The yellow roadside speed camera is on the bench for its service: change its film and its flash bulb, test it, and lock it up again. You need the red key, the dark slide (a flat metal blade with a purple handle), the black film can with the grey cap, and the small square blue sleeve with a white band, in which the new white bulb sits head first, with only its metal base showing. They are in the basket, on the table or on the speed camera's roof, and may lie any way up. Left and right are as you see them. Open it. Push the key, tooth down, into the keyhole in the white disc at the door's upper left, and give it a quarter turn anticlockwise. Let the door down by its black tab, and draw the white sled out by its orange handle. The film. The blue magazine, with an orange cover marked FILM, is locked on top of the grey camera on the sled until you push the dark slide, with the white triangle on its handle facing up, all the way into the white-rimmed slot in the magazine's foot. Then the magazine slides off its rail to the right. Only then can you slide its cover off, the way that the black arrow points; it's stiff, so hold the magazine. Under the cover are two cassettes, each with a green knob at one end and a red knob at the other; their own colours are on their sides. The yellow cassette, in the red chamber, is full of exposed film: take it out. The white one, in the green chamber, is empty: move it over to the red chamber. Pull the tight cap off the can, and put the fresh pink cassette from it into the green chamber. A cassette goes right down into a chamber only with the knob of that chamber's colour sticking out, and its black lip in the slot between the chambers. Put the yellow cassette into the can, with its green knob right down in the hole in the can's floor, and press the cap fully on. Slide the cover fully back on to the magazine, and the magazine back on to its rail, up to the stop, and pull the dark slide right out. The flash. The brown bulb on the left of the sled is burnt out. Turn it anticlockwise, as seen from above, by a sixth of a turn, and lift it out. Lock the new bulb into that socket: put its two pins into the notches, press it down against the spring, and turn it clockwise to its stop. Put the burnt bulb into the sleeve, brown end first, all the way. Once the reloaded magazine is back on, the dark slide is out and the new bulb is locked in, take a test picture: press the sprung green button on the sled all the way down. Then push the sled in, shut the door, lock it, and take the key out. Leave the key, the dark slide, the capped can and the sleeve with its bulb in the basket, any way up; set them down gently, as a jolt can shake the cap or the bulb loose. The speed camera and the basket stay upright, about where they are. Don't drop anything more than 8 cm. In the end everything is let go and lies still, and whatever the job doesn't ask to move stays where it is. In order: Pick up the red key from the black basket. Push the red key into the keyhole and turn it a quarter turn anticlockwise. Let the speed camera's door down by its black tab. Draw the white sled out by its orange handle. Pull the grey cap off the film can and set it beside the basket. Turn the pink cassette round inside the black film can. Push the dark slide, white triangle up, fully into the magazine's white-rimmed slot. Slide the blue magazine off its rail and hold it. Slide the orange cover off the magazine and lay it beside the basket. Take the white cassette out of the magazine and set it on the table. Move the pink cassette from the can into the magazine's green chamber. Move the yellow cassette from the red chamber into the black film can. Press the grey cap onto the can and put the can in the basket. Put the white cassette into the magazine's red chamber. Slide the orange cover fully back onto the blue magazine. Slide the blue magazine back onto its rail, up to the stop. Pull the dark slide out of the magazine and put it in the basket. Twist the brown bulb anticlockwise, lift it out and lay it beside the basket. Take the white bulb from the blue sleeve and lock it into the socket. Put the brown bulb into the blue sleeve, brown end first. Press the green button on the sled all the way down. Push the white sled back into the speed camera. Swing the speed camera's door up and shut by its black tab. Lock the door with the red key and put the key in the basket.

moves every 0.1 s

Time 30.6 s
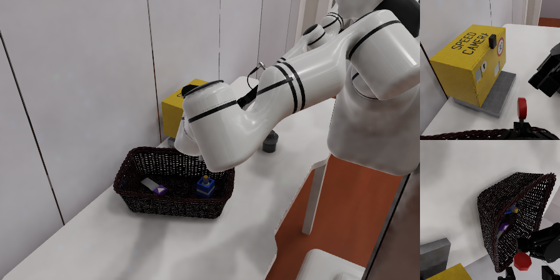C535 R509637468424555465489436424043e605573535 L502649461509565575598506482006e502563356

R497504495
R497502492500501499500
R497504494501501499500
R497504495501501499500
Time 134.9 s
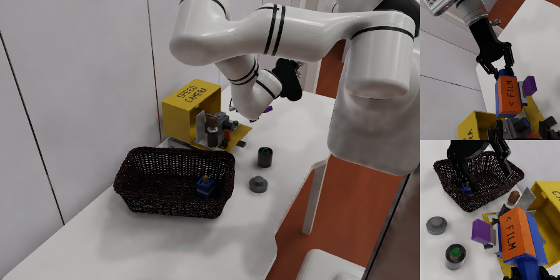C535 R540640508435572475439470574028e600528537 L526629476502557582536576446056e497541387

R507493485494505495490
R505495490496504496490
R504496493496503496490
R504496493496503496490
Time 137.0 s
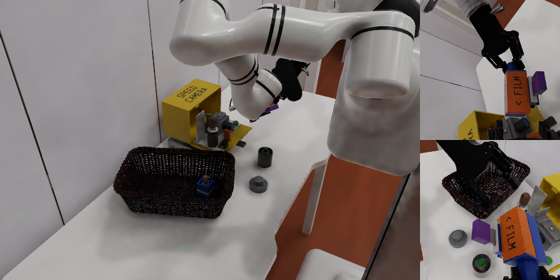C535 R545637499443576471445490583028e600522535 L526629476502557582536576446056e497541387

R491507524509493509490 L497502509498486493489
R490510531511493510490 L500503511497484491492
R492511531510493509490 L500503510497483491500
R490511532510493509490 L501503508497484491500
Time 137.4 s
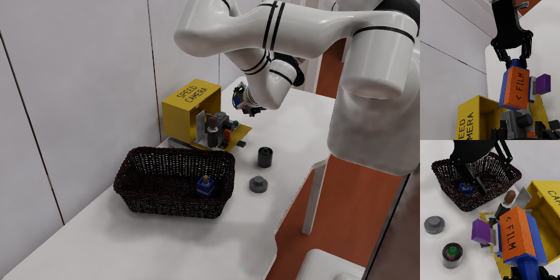C535 R539640512434571476439468572028e601528537 L524630481489560579559568456045e500542398

R491512532510493508490 L501504507497485491500
R495509520506495505490 L501503504498490494500
R494508520506495506490 L501503504498490494500
R490509527508493508490 L500503505497487492500
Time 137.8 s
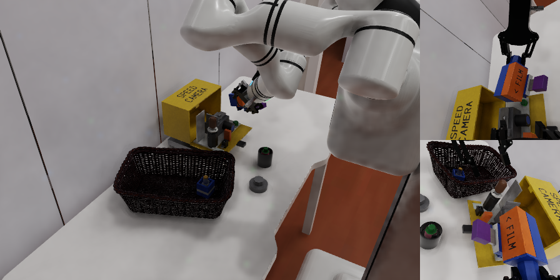C535 R534643522428566477437453562028e601535539 L523630484481564574573560466045e502542405

R493508522506496506490 L501502504498491495500
R492508514506495506490 L501504503498490494500
R487509517508492509490 L501504504497485491500
R484508516509491510490 L502504506497483491500e513496522
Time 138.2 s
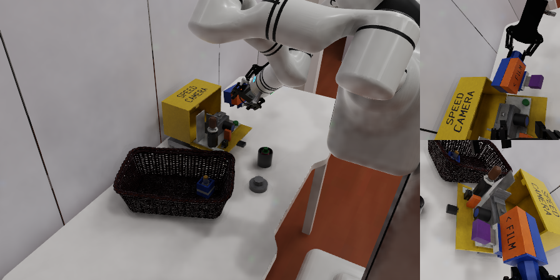C535 R530645530423560478438440552028e600542540 L523631486476568569583552478045e505541410

R485509507509490509490 L503505504497484491500
R483506495506493507490 L503505503497484491500
R485504487503496504490 L502505502497484491500
R491503489501498502490 L503504501498491495500
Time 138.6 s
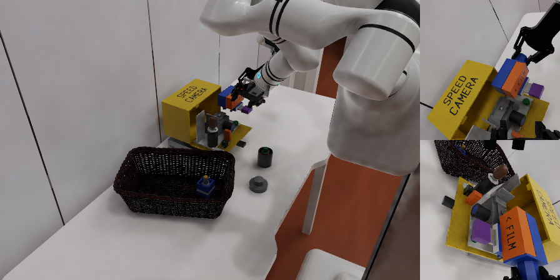C535 R523647529420554475440429539028e599550539 L523632488470574560592539499045e510541418

R497502497 L503504501498490494500
L503504501498485491500
L504504502498484491500
L504506500497484491500
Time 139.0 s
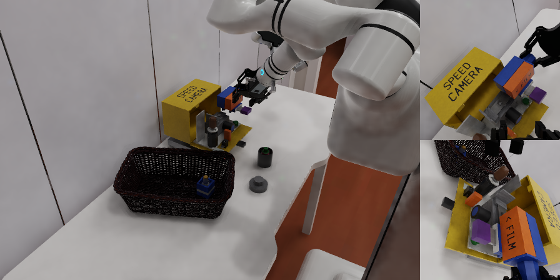C535 R522647529420554475441429538028e598551539 L524633489467579552594528518045e513541421

L504506501497483491500
L504506501498483491500
L505506500498483491500
L504505500498483491500
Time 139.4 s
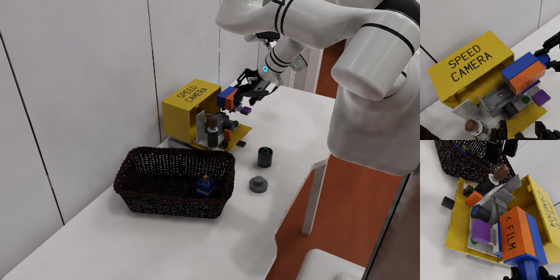C535 R522647529420554475441429538028e598551539 L525635490466584541590516541045e516543425

L505505501499483491500
L504506500499483492500
L504506500498483492500
L505505500498483492500
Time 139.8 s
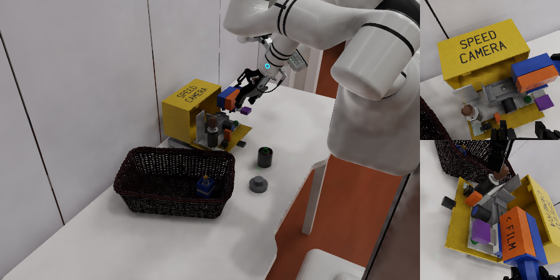C535 R522647529420554475441429538028e598551539 L525636491467589532577506563045e519545428

L505505500498482493500
L504505500498482493500
L504505500498483493500
L504506499498482494500
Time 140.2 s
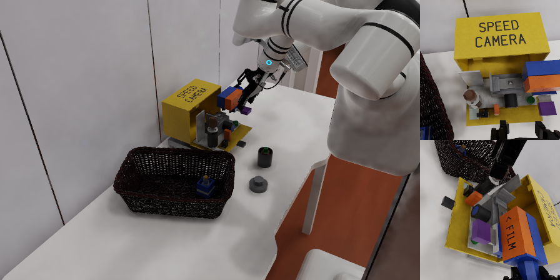C535 R522647529420554475441429538028e598551539 L526637492469592522558500582045e523547431

L504504499499490497500
L504503498e502506501
L502502498e499505500
L500502498
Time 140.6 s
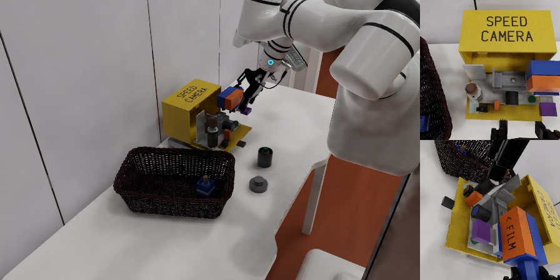C535 R522647529420554475441429538028e598551539 L527638492469593520553499585045e524549432

L501501499
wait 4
R499499498
R497498496501500499490
R496497495
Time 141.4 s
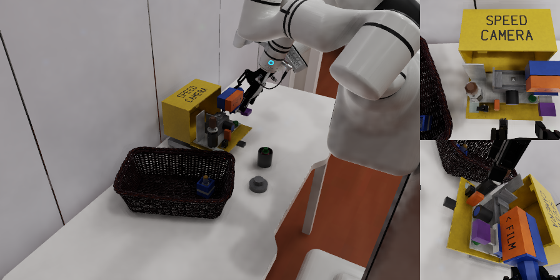C535 R522647528420555475440430538028e598550539 L527638492469593520553500585045e524549432

R495496496
R497499497
R497499496
R497499496
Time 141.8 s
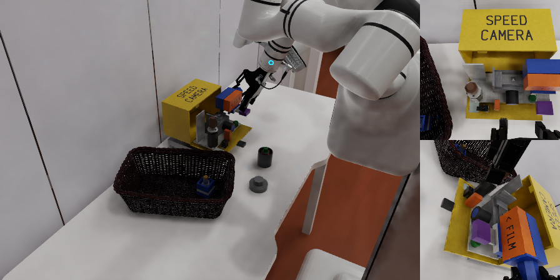C535 R521647527420555476440430538028e597549539 L527638492469593520553500585045e524549432

R497498495
R497499496
R497499496
R497499496
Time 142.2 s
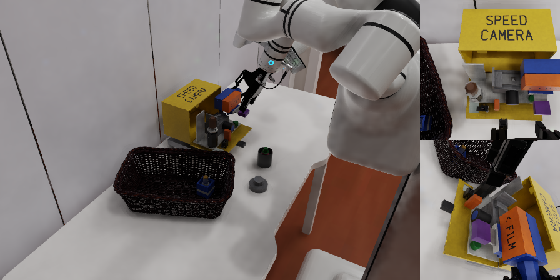C535 R521647526420555476440430538028e597549539 L527638492469593520553500585045e524549432

R497498495
R497499495
R497499494
R496499493
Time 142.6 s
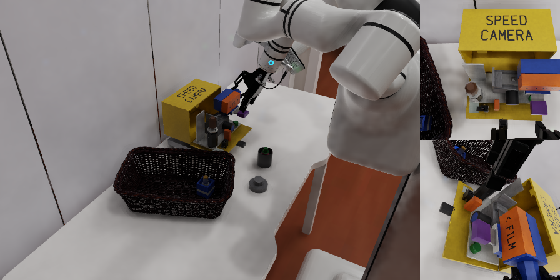C535 R520647525420555476440430538028e596549538 L527638492469593520553500585045e524549432

R495499492
R495499493
R496499493
R496499492
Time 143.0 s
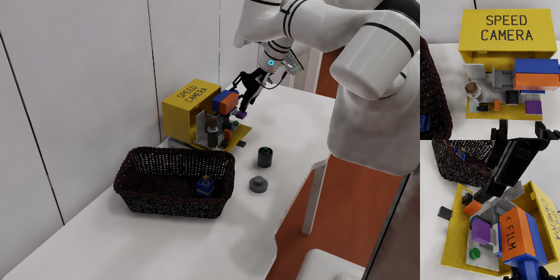C535 R518647523420555476440429538028e596549538 L527638492469593520553500585045e524549432

R496499492
R495499492
R495499493
R496499493
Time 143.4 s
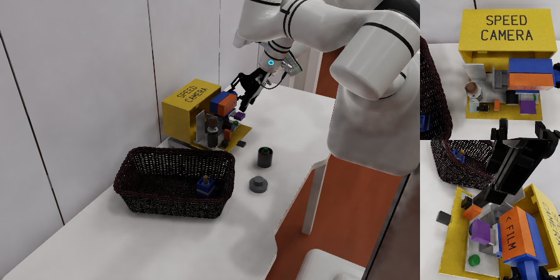C535 R517647521420555476440430538028e595549538 L527638492469593520553500585045e524549432

R496499493
R496499492
R495499492
R495500492
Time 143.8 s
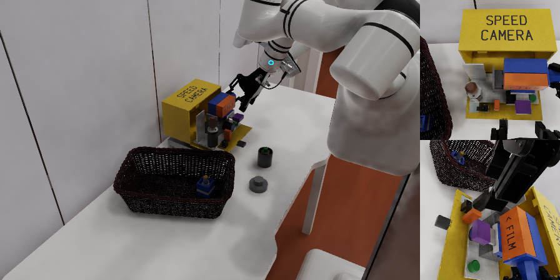C535 R516647519420555476440430538028e594549537 L527638492469593520553500585045e524549432

R495500492
R496499492
R496499493
R496500493
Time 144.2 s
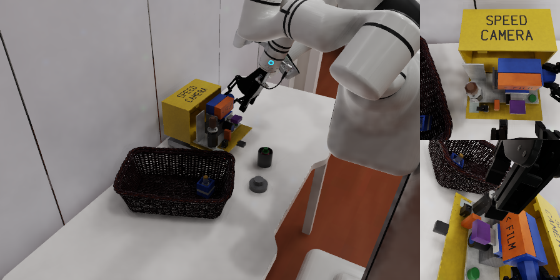C535 R514647516420555476440429538028e593549537 L527638492469593520553500585045e524549432

R496500493
R498499495
R499499497
R499499498
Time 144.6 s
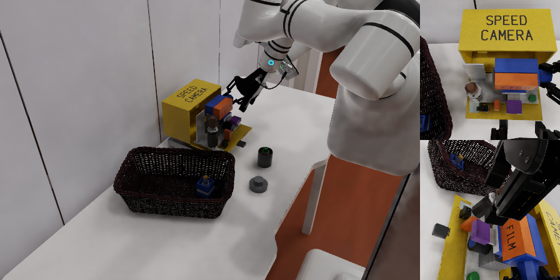C535 R513647515420555476440430538028e593549537 L527638492469593520553500585045e524549432

R499499498
R499499498
R499499498
R499499498
R499499498
R499499498 L497505501497500496500
R499499498 L495509503496500494500
R500499498 L496510502497499494500
R499499498 L501509501498500495500
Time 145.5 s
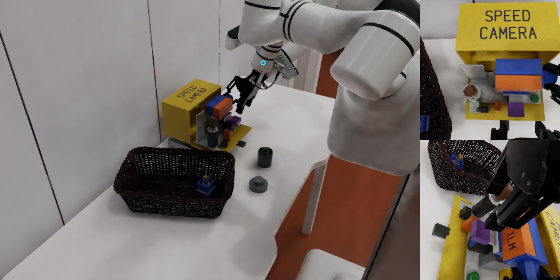C535 R513647515420555476440430538028e593549537 L525641493475596516554500584045e525551432

R499499498 L500508501498500497500
R500500498 L500507501498500497500
R500500498 L500507502
R500499498 L500507502499500498500
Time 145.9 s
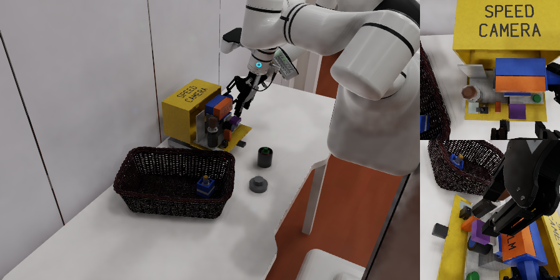C535 R513647515420555476440430538028e593549537 L524644493478597513554500584045e525553433

R500499498 L501506501
R500500498 L501503500
R500500498
R500500498
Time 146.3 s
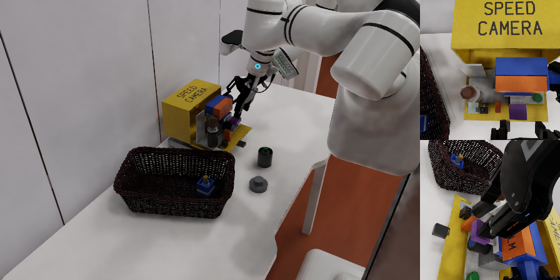C535 R513647515420555476440429538028e593549537 L524645493479597513554500584045e526554433

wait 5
L499502501
L498505502
L498506502500500499500
L499506502
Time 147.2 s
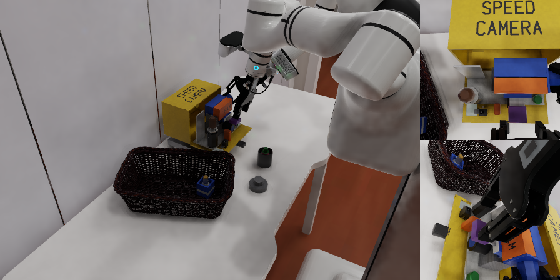C535 R513647515420555476440429538028e593549537 L523646494480597513554500584045e526555433

L498506502
L499506502
L499506501
L498507501501500500500
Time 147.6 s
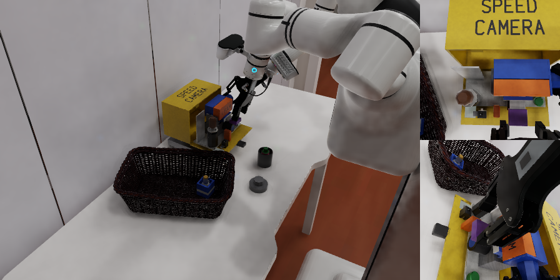C535 R513647515420555476440429538028e593549537 L522648495480597513554499584045e527556433

L498506502
L497506502
L497506502
L498506501
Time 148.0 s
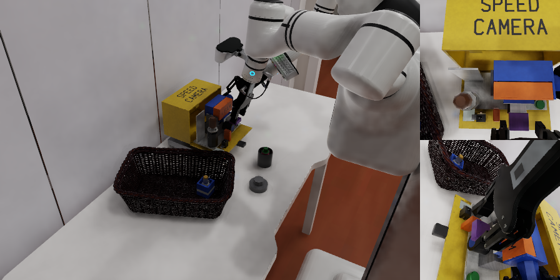C535 R513647515420555476440429538028e593549537 L521651495481597514554499584045e527558433

L498506501
L497506502
L497506502
L499506501
